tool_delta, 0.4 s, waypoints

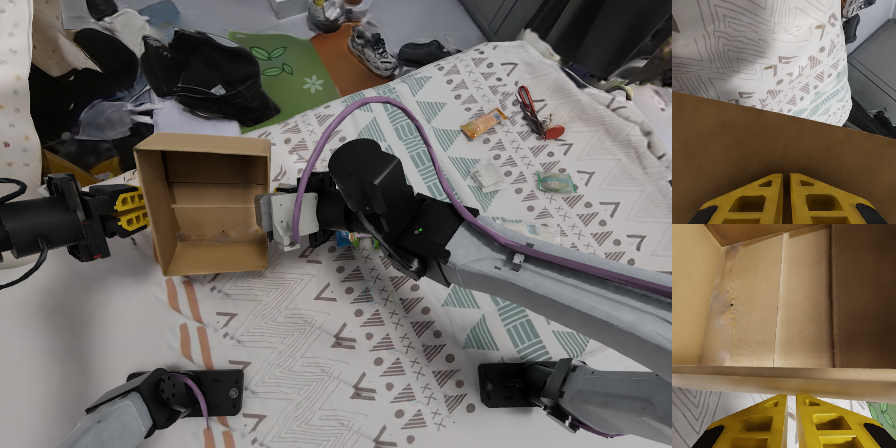R -88 401 154, -87 43 24, -2 -53 85, 4. L -258 356 137, 54 68 50, 0 -59 81, 4. Camera 551, 1 96 29, 100 -1 0

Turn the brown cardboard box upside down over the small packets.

R523522483488511473499 L487516506477493513499
